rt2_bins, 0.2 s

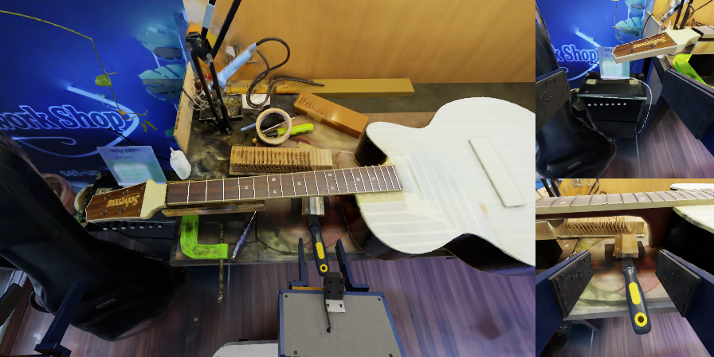R 445 -49 88, 90 -6 -42, -6 -100 0, 62. L 385 396 110, 92 1 -38, 1 -100 0, 86. Camera 365 56 535, 45 -3 -89, -3 -100 2

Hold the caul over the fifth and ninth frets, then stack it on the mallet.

0 128 129 128 128 128 129 76 128 128 128 128 128 128 0
